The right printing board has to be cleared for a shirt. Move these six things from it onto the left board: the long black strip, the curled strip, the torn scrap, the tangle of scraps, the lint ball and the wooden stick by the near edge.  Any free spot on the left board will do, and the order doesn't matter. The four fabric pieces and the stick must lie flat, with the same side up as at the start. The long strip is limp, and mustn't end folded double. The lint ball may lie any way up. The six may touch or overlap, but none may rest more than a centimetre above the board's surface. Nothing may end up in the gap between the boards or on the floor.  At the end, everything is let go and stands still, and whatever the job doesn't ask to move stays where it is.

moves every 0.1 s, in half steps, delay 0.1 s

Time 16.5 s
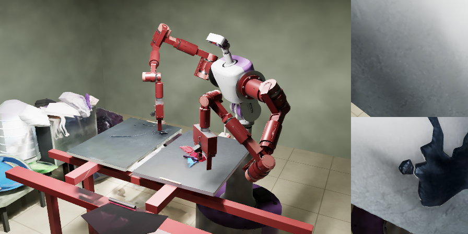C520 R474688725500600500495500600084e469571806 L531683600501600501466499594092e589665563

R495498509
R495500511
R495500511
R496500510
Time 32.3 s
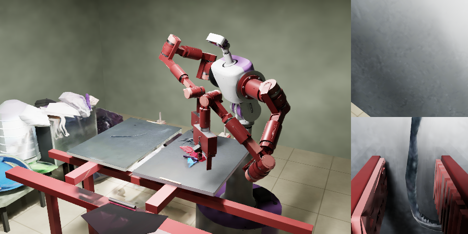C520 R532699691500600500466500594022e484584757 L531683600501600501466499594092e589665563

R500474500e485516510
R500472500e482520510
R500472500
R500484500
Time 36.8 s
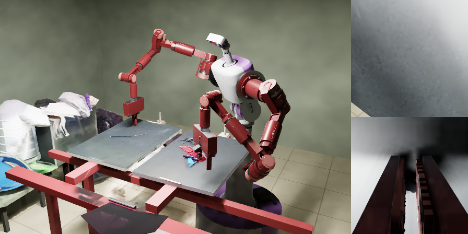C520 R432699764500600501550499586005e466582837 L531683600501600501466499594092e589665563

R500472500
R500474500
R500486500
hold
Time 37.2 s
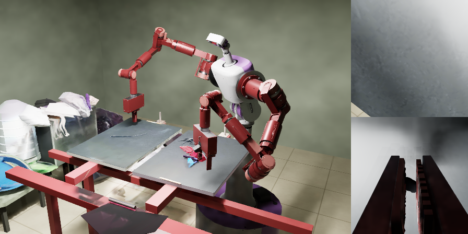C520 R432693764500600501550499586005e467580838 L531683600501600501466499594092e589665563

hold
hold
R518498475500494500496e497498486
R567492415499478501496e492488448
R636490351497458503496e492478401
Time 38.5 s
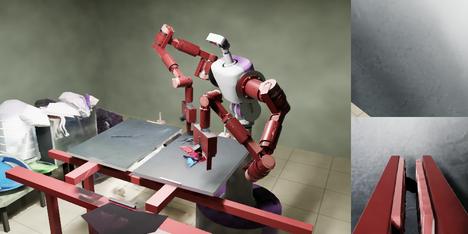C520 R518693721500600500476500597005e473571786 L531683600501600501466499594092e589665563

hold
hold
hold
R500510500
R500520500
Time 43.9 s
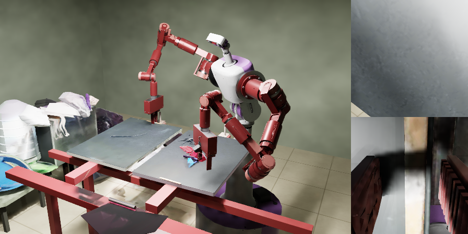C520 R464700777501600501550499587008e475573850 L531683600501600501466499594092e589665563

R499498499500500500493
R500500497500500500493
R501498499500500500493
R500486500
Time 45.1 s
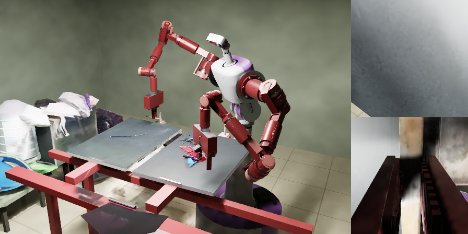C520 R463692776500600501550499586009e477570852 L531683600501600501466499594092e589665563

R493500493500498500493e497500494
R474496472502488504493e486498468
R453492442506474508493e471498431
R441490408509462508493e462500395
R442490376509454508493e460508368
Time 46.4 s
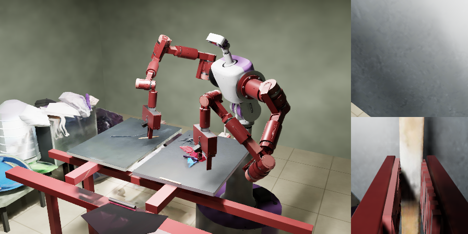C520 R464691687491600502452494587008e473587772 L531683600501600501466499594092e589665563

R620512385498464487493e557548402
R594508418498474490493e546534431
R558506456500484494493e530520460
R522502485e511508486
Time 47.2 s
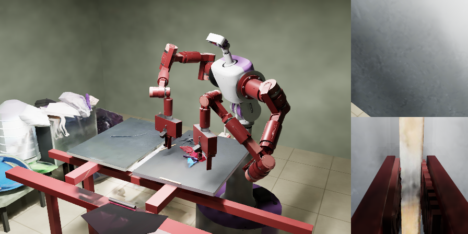C520 R488693664500600500430499572009e484598752 L531683600501600501466499594092e589665563

R500512500
R500520500
R500522500
R500520500e492530503
R501516501e490532505
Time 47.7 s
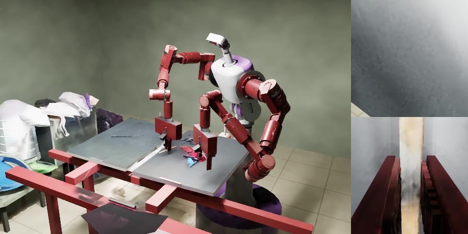C520 R488697664499600500430499572009e484599751 L531683600501600501466499594092e589665563

R501514501
R500508500500500500517
R500502500500500500517
R500500500500500500505
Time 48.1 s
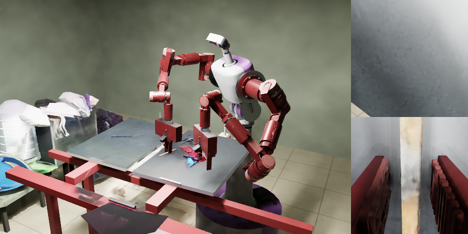C520 R488699664500600501430499572022e483603752 L531683600501600501466499594092e589665563

hold
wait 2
R500490500
R500478500
R500472500
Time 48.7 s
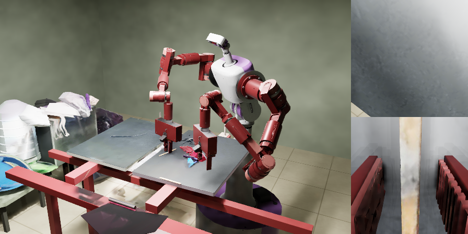C520 R488698664499600501430499572025e483603752 L531683600501600501466499594092e589665563

R500472500e494506506
R500472500e493510507
R501486499
hold
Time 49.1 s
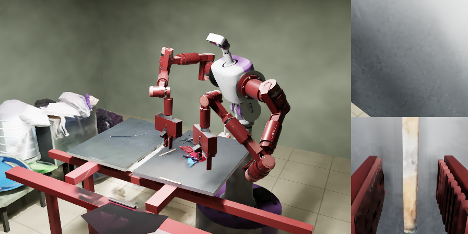C520 R488692664500600501430499572025e482603753 L531683600501600501466499594092e589665563

hold
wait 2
R461500515500510500500e486500515
R363500555501536499500e459496552
R257498611501566499500e433492594
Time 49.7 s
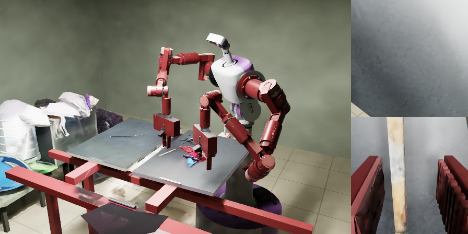C520 R481692666500600500436500576025e480602756 L531683600501600501466499594092e589665563

R202494672500582500500e421492627
R325496612500548500500e454494580
R346494624500546500500e465496577
R316492668499560501500e459494602
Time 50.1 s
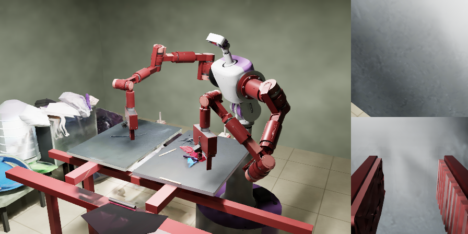C520 R433691694501600501476499597025e468601775 L531683600501600501466499594092e589665563

R355494647500548503500e470496584
R452496556500516500500e490498531
R492498509
hold
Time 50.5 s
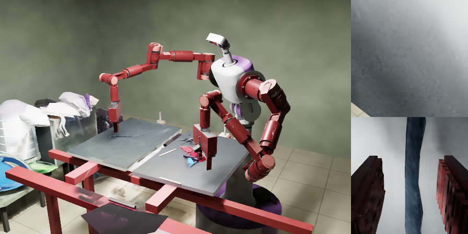C520 R411690716500600501502499600025e463601788 L531683600501600501466499594092e589665563

hold
hold
R507512501
R511522503500502500500
R513524501
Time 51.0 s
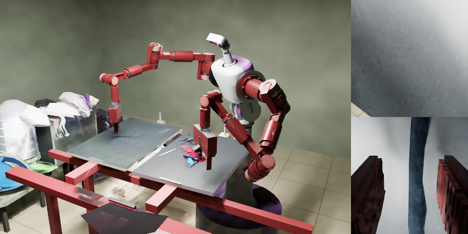C520 R412692715500600501502499600025e462601789 L531683600501600501466499594092e589665563

R511526503
R513526501
R507514501
R501514501
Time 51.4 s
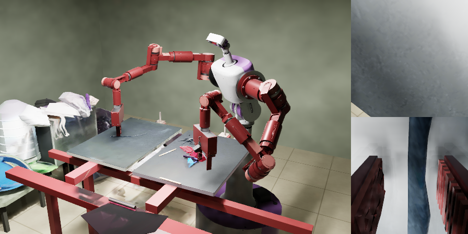C520 R414696716500600501502499600025e462603790 L531683600501600501466499594092e589665563

R503520500
R503516500
R501510501
R500506500500502500476
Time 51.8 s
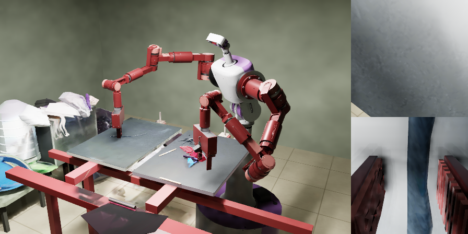C520 R415699716500600501502499600025e462604790 L531683600501600501466499594092e589665563

R500502500500502500476
R500500500500500500490
R500500500500500500490
R500500500500500500490
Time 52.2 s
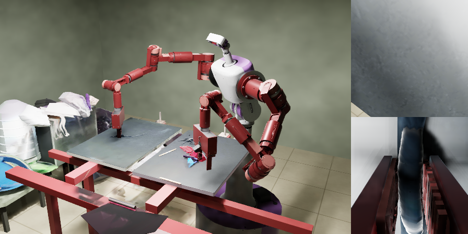C520 R415700716500600501503499600011e462604790 L531683600501600501466499594092e589665563

R501488501
R501476501
R500472500
R501474501
R501472501
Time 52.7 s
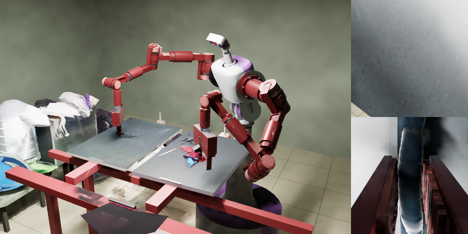C520 R415696716500600501503499600011e462602791 L531683600501600501466499594092e589665563

R501472501
R501472501
R500478500
R503478500
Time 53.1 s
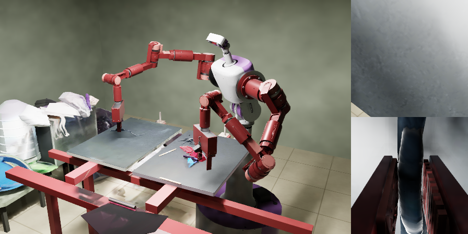C520 R415690717500600501503499600011e462598792 L531683600501600501466499594092e589665563

R507476504
R509474503
R509472503
R507472504
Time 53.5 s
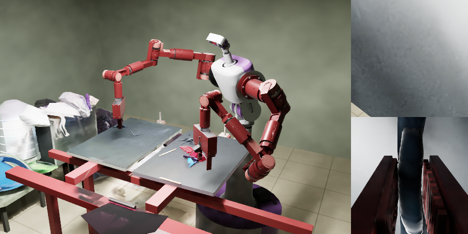C520 R417685717500600501503499600011e462595793 L531683600501600501466499594092e589665563

R507474504
R509474503
R507474504
R507476504
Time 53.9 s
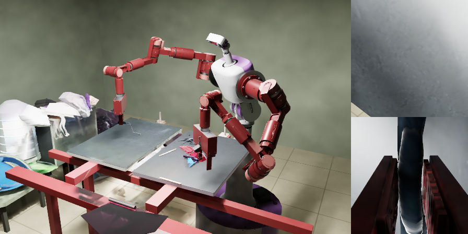C520 R418679718500600501503499600011e463592795 L531683600501600501466499594092e589665563

R510476504
R510474504
R510474504
R507482504
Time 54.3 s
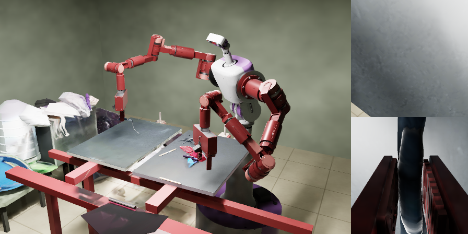C520 R420674719500600501503499600011e463589797 L531683600501600501466499594092e589665563

R507482504
R510476504
R510474504
R510476504
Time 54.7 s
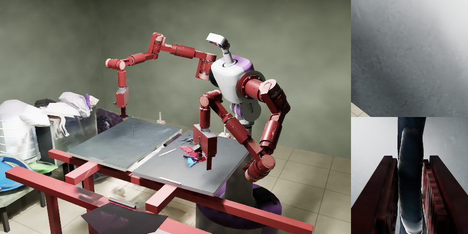C520 R423668720500600501503499600011e464586799 L531683600501600501466499594092e589665563

R507482504
R503492503
hold
hold
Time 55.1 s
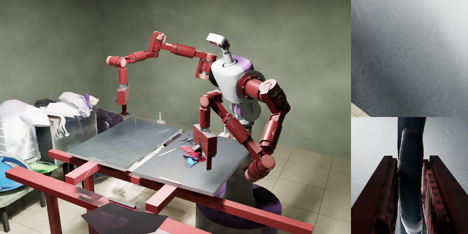C520 R424666720500600501503499600011e464584800 L531683600501600501466499594092e589665563

hold
hold
hold
hold
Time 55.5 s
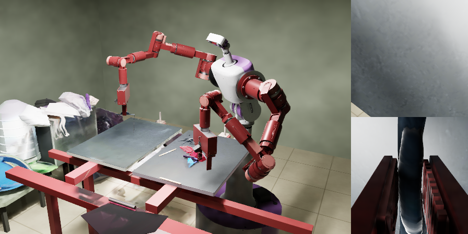C520 R424666720500600501503499600011e464584800 L531683600501600501466499594092e589665563

hold
hold
hold
hold
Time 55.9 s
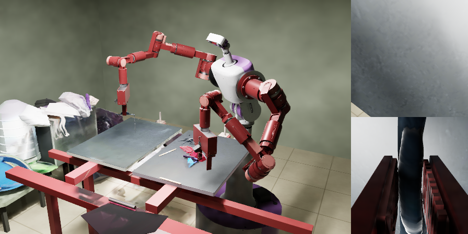C520 R424666720500600501503499600011e464584800 L531683600501600501466499594092e589665563

hold
hold
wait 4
R507498493500496500490e500498500
R529496481497482500490e503494500
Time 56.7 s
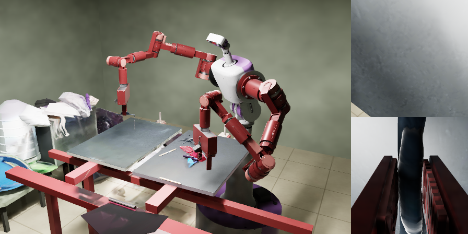C520 R424666720500600501502499600011e464583800 L531683600501600501466499594092e589665563

R560490466496464502490e506484500
R589486455497448503490e508478497
R613484453497434503490e513472495
R637486457497424503490e514468497
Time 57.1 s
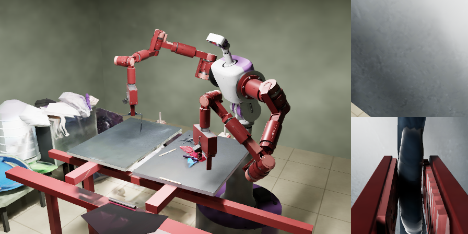C520 R439664713499600499471501596011e466580800 L531683600501600501466499594092e589665563

R653488466497418503490e517464497
R665494483497414503490e518462498
R670500504500412503490e520462499
R668504524502412504490e520464497
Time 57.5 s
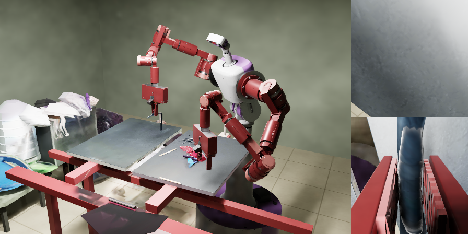C520 R478662707499600496414501551011e470572799 L531683600501600501466499594092e589665563

R655510540503418503490e520466499
R639514551504426501490e520468497
R618516559504434501490e518472498
R592516557504446501490e514476500
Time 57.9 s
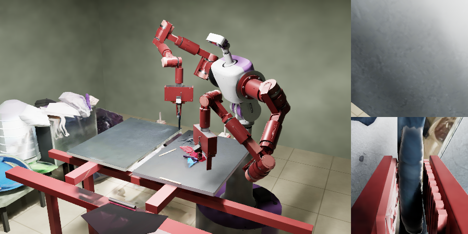C520 R509665718500600498400500495011e473565799 L531683600501600501466499594092e589665563

R565510545504460501490e511482500
R536506526503478500490e507490498
R513502510500492500490e501496501
hold
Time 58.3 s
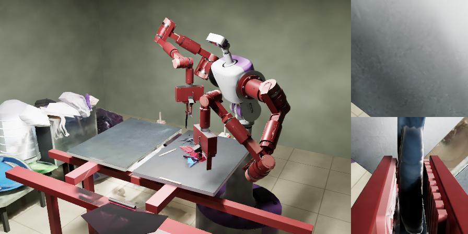C520 R518667724500600500403500476011e475563799 L531683600501600501466499594092e589665563

hold
hold
hold
R504512496
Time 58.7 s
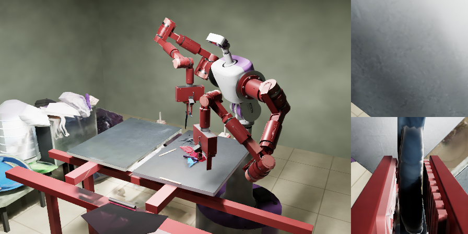C520 R518667724500600500403500476011e475563798 L531683600501600501466499594092e589665563

R505522491
R508524491
R508520491
R511512486
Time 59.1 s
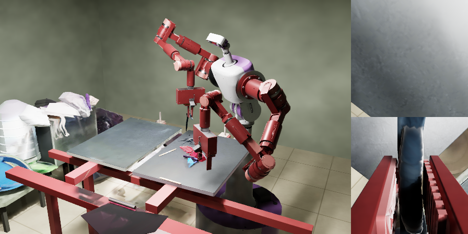C520 R519670722499600500403499475011e475564795 L531683600501600501466499594092e589665563

R515506481
R518504478
R518504478
R516504480
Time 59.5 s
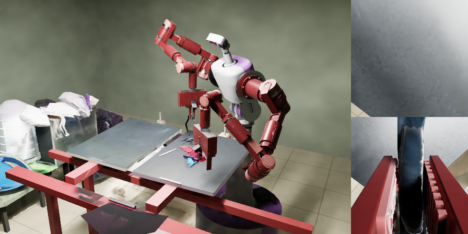C520 R522672718499600500403499476011e476564790 L531683600501600501466499594092e589665563

R516504480
R518506481
R518506481
R518506478
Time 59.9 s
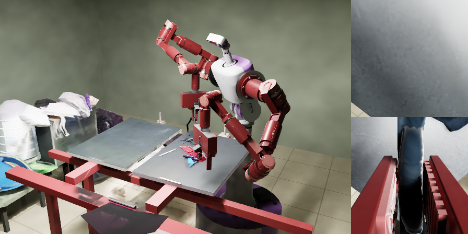C520 R526673714499600500403499476011e478565784 L531683600501600501466499594092e589665563

R518506478
R512504487
R511510488
R514516483
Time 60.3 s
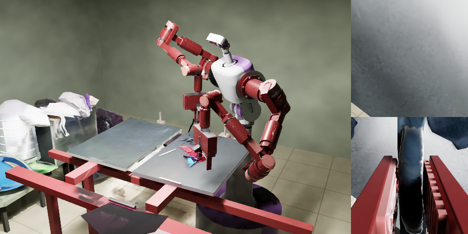C520 R529674710499600500403499475011e480566779 L531683600501600501466499594092e589665563

R515516481
R515516484
R515518484
R511514486
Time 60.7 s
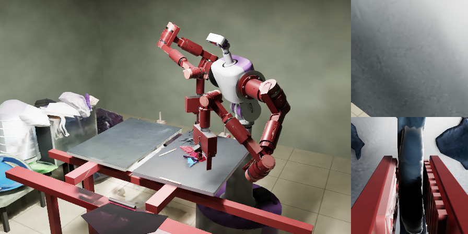C520 R533678706499600500403499475011e481568773 L531683600501600501466499594092e589665563

R512516487e498524479
R512518487e497528477
R514520485
R512520484
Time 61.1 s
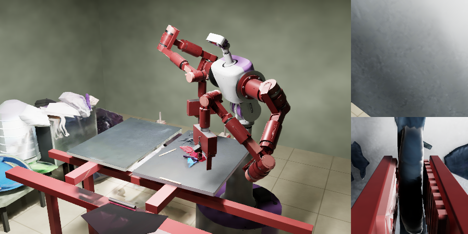C520 R535681703499600500403499475011e482572769 L531683600501600501466499594092e589665563

R514520485
R514520485
R514516483e499530477
R515512481e497534477
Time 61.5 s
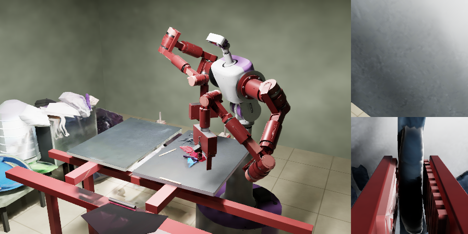C520 R537685700499600500403499475011e483575764 L531683600501600501466499594092e589665563

R518510481
R517508483
R515510484
R515514481e502532477
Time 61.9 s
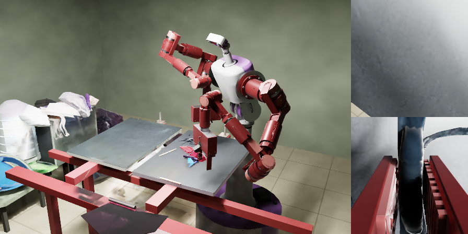C520 R540687696499600500403499475011e484580760 L531683600501600501466499594092e589665563

R515516481e499538477
R514514485
R514516485
R514518485
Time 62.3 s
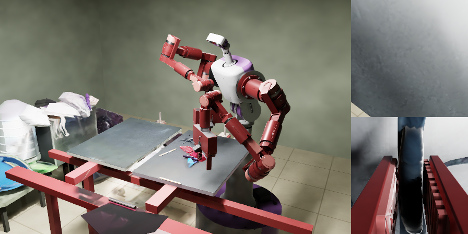C520 R544691692499600500403499475011e485586755 L531683600501600501466499594092e589665563

R514520485e501538482
R510514490e495542487
R508516494
R507520493
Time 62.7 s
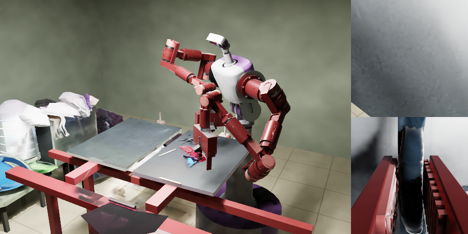C520 R546694689499600500403499475011e486592752 L531683600501600501466499594092e589665563

R506520494
R504514496e494534494
R503512497e491540497
R504516498
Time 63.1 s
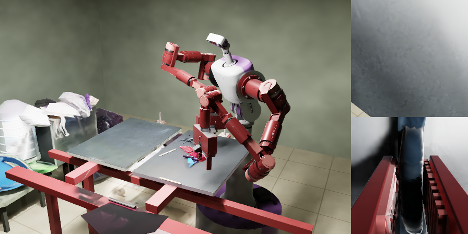C520 R547698688499600500403499475011e486596750 L531683600501600501466499594092e589665563

R500510500
R500502500500502500514
R500500500500502500514e496516502
Re496516502
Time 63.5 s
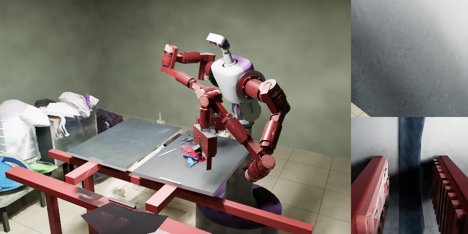C520 R546699688499600500403499476023e485599750 L531683600501600501466499594092e589665563

hold
hold
hold
R501488501
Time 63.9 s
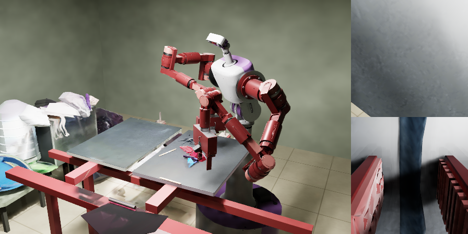C520 R547699688499600500403499476025e485600750 L531683600501600501466499594092e589665563

R500478500
R500474500
R500472500e493508504
R499472499e493514504
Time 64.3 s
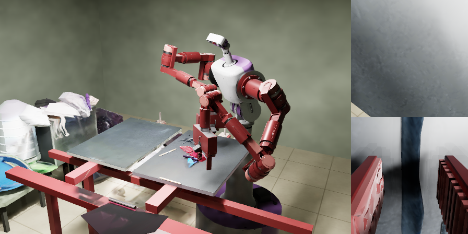C520 R547695688499600500403499476025e485599751 L531683600501600501466499594092e589665563

R501484499
hold
hold
hold
